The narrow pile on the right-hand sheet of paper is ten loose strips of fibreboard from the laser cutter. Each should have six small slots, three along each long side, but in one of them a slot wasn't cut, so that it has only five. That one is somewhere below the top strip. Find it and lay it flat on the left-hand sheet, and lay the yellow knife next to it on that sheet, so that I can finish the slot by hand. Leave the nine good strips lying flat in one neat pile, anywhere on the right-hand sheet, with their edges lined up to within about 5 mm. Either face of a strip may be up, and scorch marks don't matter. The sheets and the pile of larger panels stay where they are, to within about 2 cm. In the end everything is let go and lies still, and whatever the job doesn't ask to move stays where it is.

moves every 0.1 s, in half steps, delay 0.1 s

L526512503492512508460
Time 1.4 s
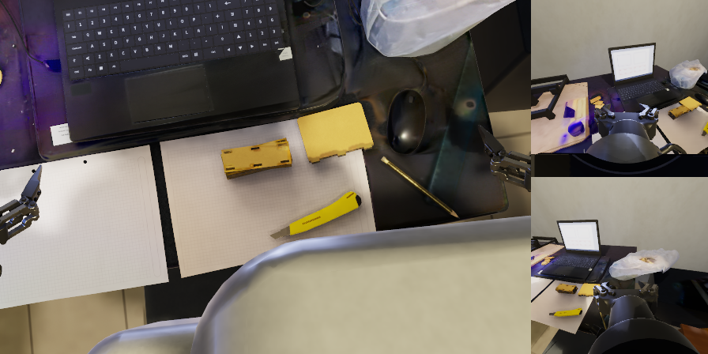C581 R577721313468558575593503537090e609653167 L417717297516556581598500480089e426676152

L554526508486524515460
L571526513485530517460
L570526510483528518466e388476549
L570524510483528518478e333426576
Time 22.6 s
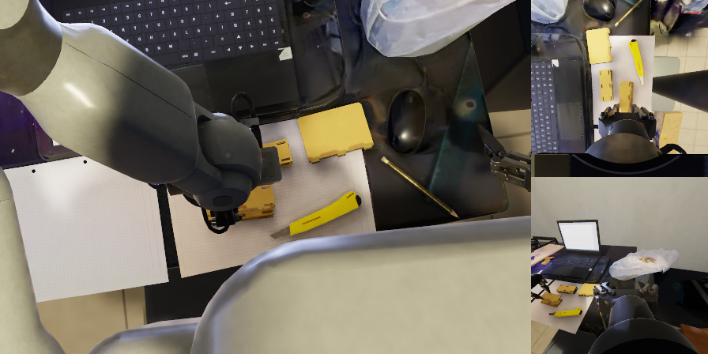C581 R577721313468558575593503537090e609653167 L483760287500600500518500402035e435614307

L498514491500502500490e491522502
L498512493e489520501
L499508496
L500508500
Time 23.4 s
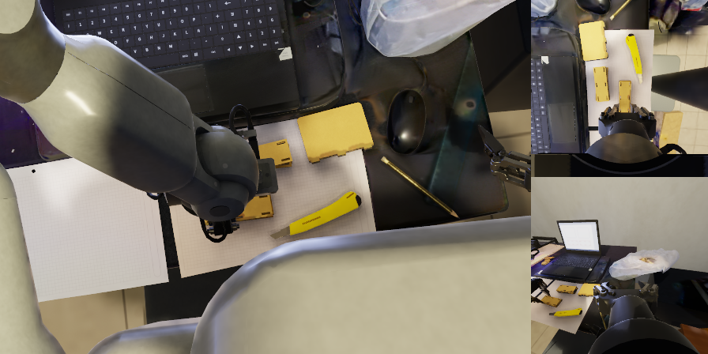C581 R577721313468558575593503537090e609653167 L482765285500600500517500401035e434619307

hold
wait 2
L501500502500502500516
L499502502500502500516
L500490500500500500513
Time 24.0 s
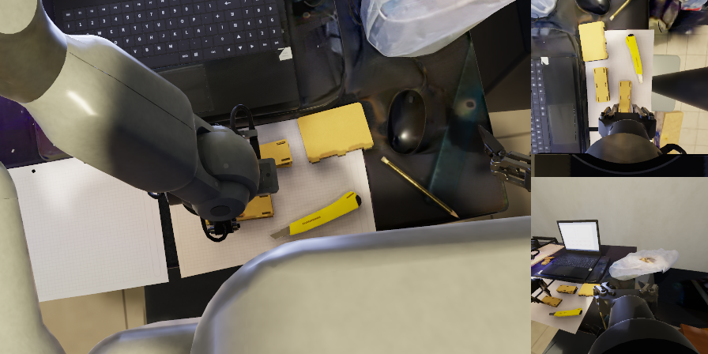C581 R577721313468558575593503537090e609653167 L483765285500600500516500401042e435619307

L499478502
L508472523500498500500
L515472543500494500500
L521482561502492501500
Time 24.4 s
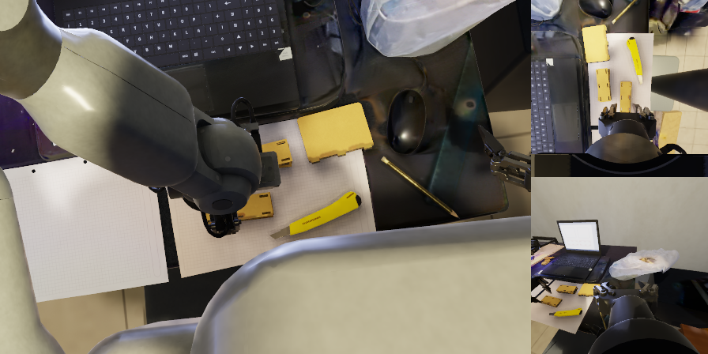C581 R577721313468558575593503537090e609653167 L483762286500600499517499402050e434616307

L520494559502494501500
L518498550502494501500
L512498540
L507500522
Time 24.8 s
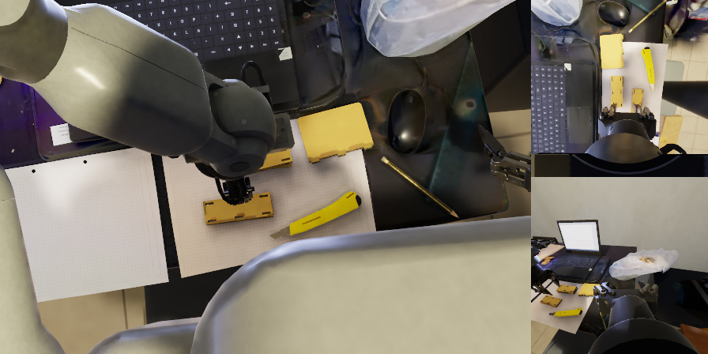C581 R577721313468558575593503537090e609653167 L487760297500600500523500403050e436614307

L505502520500498500500
L508502519
L508502519
L505502512500498500500
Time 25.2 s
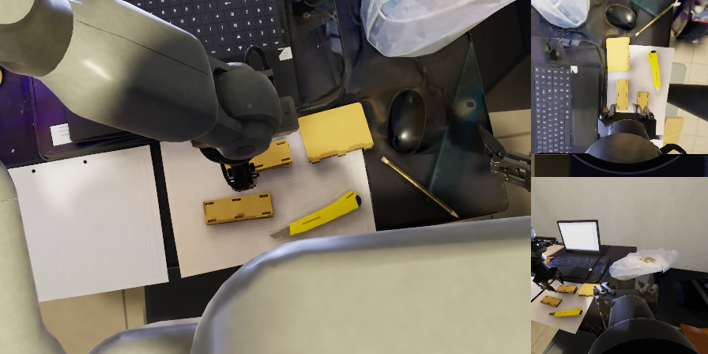C581 R577721313468558575593503537090e609653167 L489760302500600500524500403050e437614307

L504502509e512496501
L504502509e514494502
L500506508
L498510506
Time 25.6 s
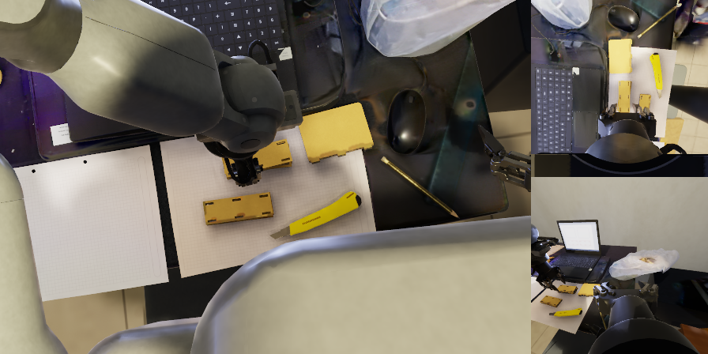C581 R577721313468558575593503537090e609653167 L490760303500600500525500403050e438614307

L500512500
L501508498
hold
hold
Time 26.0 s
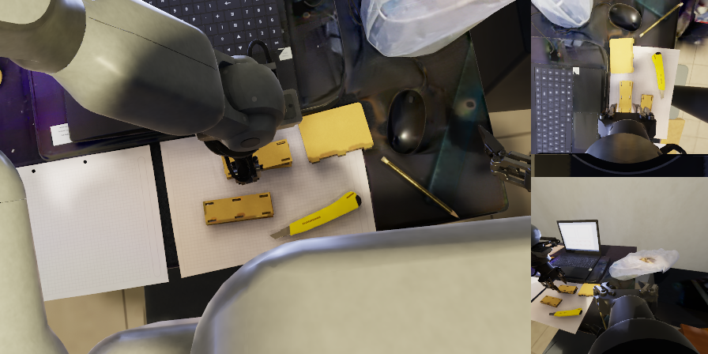C581 R577721313468558575593503537090e609653167 L489762304500600500525500403050e439615307

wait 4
L501500498500500500475
L501500498500500500475
L500500500500500500482
L500500500500500500490
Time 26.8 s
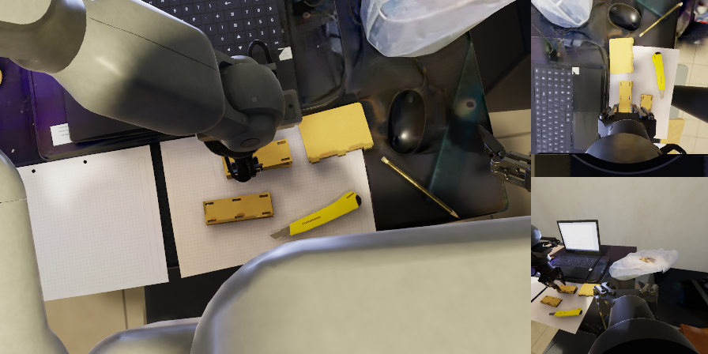C581 R577721313468558575593503537090e609653167 L489762304500600500525500403035e439615307

L500500500500500500490
L500500500500500500490
L499492496
L498484491
L489482472500504500490
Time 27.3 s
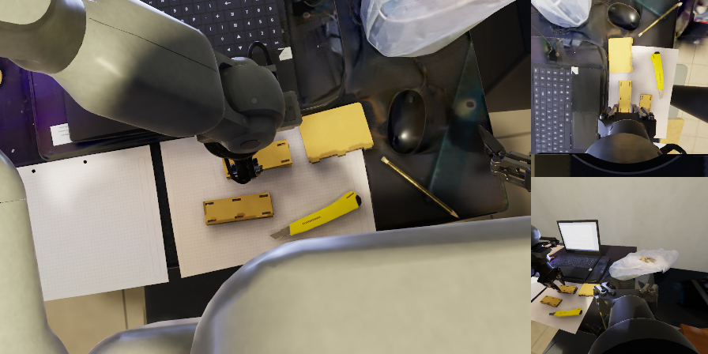C581 R577721313468558575593503537090e609653167 L489762303500600500525500403035e439615307

L481488456500506500490
L476496442500508500490
L479498447500508500490
L481498454
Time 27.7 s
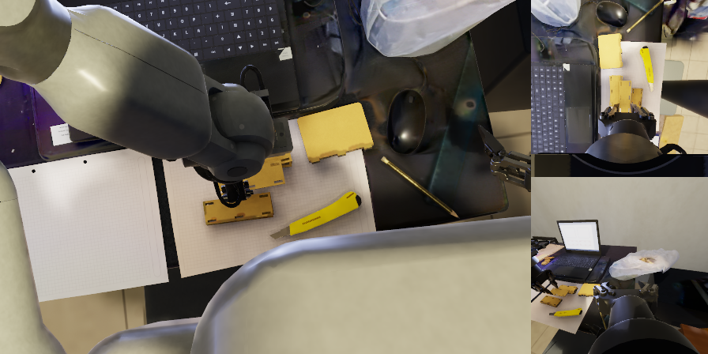C581 R577721313468558575593503537090e609653167 L486760294500600500521500402035e437613307

L484498465500504500490
L491500479
L493506486
L495510488500502500490
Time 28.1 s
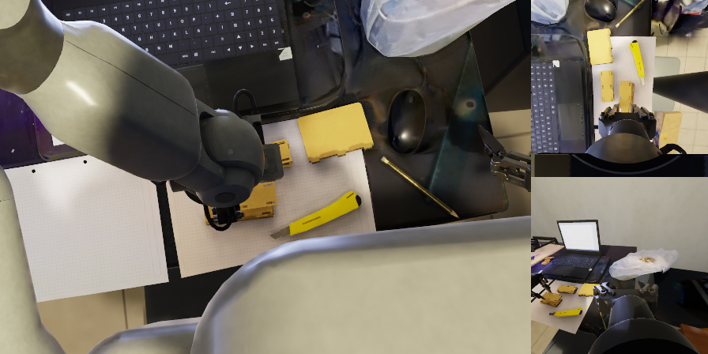C581 R577721313468558575593503537090e609653167 L484760288500600500518500402035e436614307

L493512486
L495510488e489516501
L496508491e487516501
L498504493
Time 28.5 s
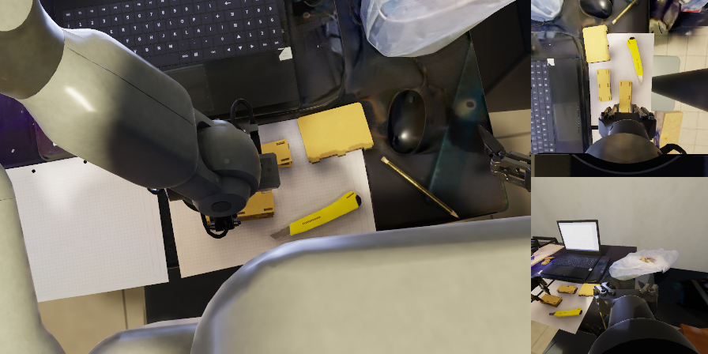C581 R577721313468558575593503537090e609653167 L483762286500600500517500401035e435616307

L499506498
L498508499
L498512501
L499508504
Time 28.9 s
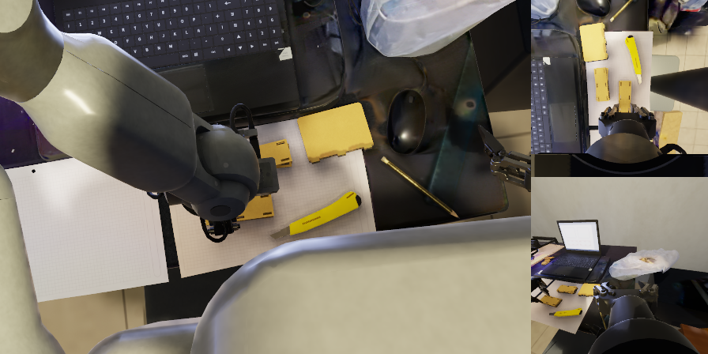C581 R577721313468558575593503537090e609653167 L483764285500600500517500401035e434618307

hold
hold
hold
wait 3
L500500500500502500516
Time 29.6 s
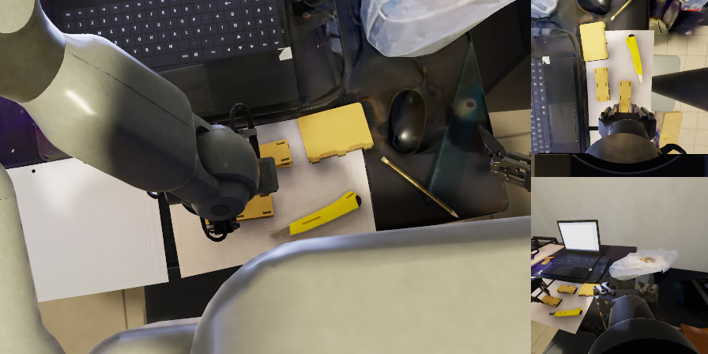C581 R577721313468558575593503537090e609653167 L483764285500600500517500401035e434619307

L500500500500502500516
L500490500500500500513
L501480502
L509478527500496500500
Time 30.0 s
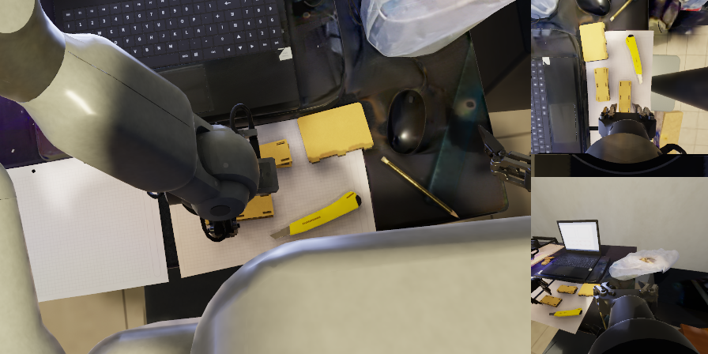C581 R577721313468558575593503537090e609653167 L483763285500600500517500401050e435618307

L516482548500494500500
L520488565502494501500
L520494559502494501500
L516498550502494499500
